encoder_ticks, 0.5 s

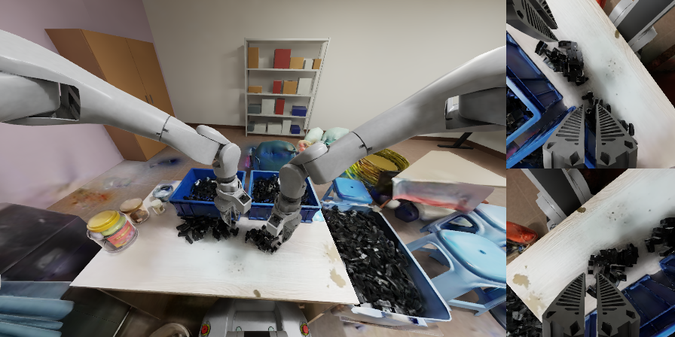R joints 65 -34 -136 -131 23 -31 46, 356 -95 78, 0 0 -100, 64 77 0, 25. L joints -65 37 131 -124 -25 32 -52, 410 105 108, 2 0 -100, -75 67 -1, 25. Base. Camera 51 24 643, 81 -1 -59, 0 -100 1
2783,1665,506,559,2305,1695,2569,25,1313,2463,3537,640,1768,2407,1457,25,0,0,2048

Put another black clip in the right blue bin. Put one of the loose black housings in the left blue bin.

2776,1669,506,559,2303,1691,2564,26,1350,2457,3520,644,1725,2476,1489,26,0,0,2048
